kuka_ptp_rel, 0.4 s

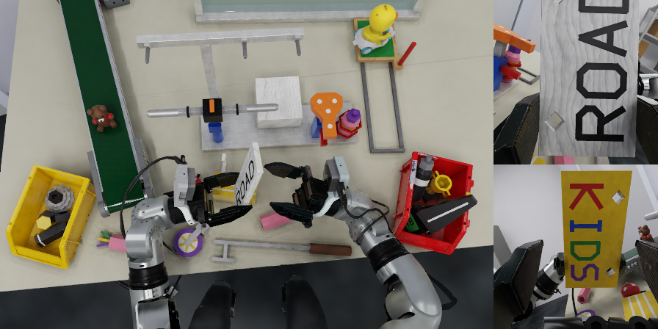R joints -37 -45 43 19 96 -6 72, 295 -33 159, 15 86 49, 91 8 -41, 76. L joints -30 13 10 -2 -25 44 -74, 289 17 139, 20 -96 18, -90 -11 41, 62. Camera 138 14 821, 28 0 -96, -2 -100 0

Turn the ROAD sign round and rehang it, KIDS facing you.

R: PTP_REL {A1 0.08, A2 -0.04, A3 -0.25, A4 -0.12, A5 -0.19, A6 0.08, A7 -0.15}
R: GRIP(76.1)
L: PTP_REL {A1 0.07, A2 0.63, A3 -0.62, A4 -0.09, A5 -0.94, A6 0.04, A7 0.67}
L: GRIP(51.1)
